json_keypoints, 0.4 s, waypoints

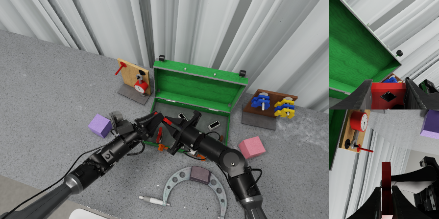R 409 80 211, 40 86 -31, -91 33 -26, 10. L 413 115 218, 84 -53 10, -40 -48 78, 35. Camera 156 12 807, 43 13 -89, 29 -96 0
{"right": {"points": [360.1, -23.5, 248.0, 422.0, 74.9, 214.5, 395.1, 84.7, 206.8]}, "left": {"points": [312.0, 179.2, 206.5, 401.7, 101.8, 240.0, 423.8, 128.5, 196.7]}}

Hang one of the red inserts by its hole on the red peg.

{"right": {"points": [359.9, -23.4, 248.0, 428.8, 72.5, 216.3, 386.6, 87.7, 204.6]}, "left": {"points": [311.8, 180.0, 206.4, 404.5, 106.3, 234.7, 420.6, 125.5, 203.4]}}
